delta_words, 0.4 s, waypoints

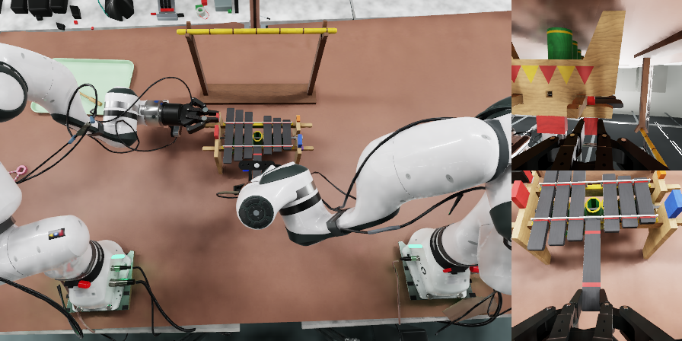R -13 905 292, 0 89 45, 100 0 0, 27. L -153 890 533, 100 0 -6, 6 0 100, 20. Camera 1039, -2 93 36, 100 2 0

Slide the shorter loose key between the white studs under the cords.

R right 1 up 3 near 2 tipleft 1 close 27 L right 0 close 20
